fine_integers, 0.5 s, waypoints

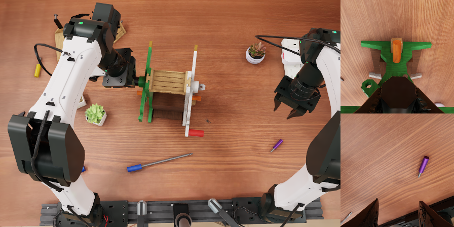R 259 -291 125, -29 14 -95, -61 -79 6, 36. L 353 124 152, -1 -31 -95, 99 -13 3, 24. Camera 27 19 880, 30 0 -95, -3 -100 -1
25898,-29069,12479,-28928,9938,4974,3639,35338,12437,15188,21806,19013,-3182,2383

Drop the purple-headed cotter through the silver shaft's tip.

22728,-34040,9426,-26686,11072,6847,3564,35340,12447,15177,21786,19038,-3187,0
